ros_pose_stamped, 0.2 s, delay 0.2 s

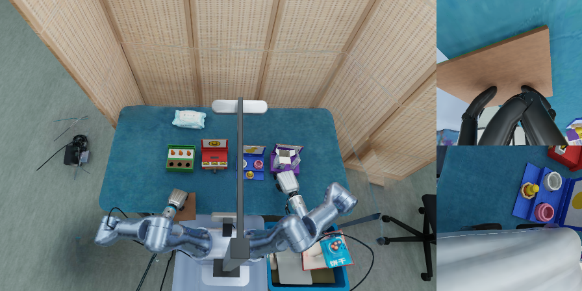R 303 -246 170, 23 44 -87, 89 27 37, 18, tips -6 99 110, -24 114 139, -25 80 84, -39 82 69, -57 80 62. L 223 219 14, -11 -49 -87, 96 -26 3, 34, tips 28 92 117, 56 119 141, 46 80 85, 53 84 62, 67 80 48. Camera -134 30 1366, 47 1 -88, 3 -100 0
right_pose: {position: {x: 0.3032, y: -0.2463, z: 0.1703}, orientation: {x: -0.550, y: -0.796, z: -0.253, w: 0.030}}
right_gripper: {position: 0.0182}
right_thumb: {thumb_x: -0.0060, thumb_y: 0.0992, thumb_z: 0.1098}
right_index: {index_x: -0.0243, index_y: 0.1140, index_z: 0.1386}
right_middle: {middle_x: -0.0246, middle_y: 0.0802, middle_z: 0.0835}
right_ring: {ring_x: -0.0393, ring_y: 0.0822, ring_z: 0.0693}
right_little: {little_x: -0.0567, little_y: 0.0798, little_z: 0.0616}
left_pose: {position: {x: 0.2232, y: 0.2190, z: 0.0140}, orientation: {x: 0.771, y: 0.582, z: -0.197, w: 0.169}}
left_gripper: {position: 0.0339}
left_thumb: {thumb_x: 0.0276, thumb_y: 0.0921, thumb_z: 0.1167}
left_index: {index_x: 0.0562, index_y: 0.1190, index_z: 0.1407}
left_middle: {middle_x: 0.0462, middle_y: 0.0798, middle_z: 0.0846}
left_ring: {ring_x: 0.0532, ring_y: 0.0844, ring_z: 0.0621}
left_little: {little_x: 0.0668, little_y: 0.0803, little_z: 0.0482}

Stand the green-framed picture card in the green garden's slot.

right_pose: {position: {x: 0.3032, y: -0.2462, z: 0.1703}, orientation: {x: -0.549, y: -0.796, z: -0.253, w: 0.030}}
right_gripper: {position: 0.0238}
right_index: {index_x: -0.0243, index_y: 0.1138, index_z: 0.1385}
right_ring: {ring_x: -0.0392, ring_y: 0.0822, ring_z: 0.0693}
left_pose: {position: {x: 0.2144, y: 0.2189, z: 0.0084}, orientation: {x: 0.770, y: 0.582, z: -0.205, w: 0.159}}
left_gripper: {position: 0.0392}
left_thumb: {thumb_x: 0.0272, thumb_y: 0.0925, thumb_z: 0.1159}
left_index: {index_x: 0.0562, index_y: 0.1188, index_z: 0.1407}
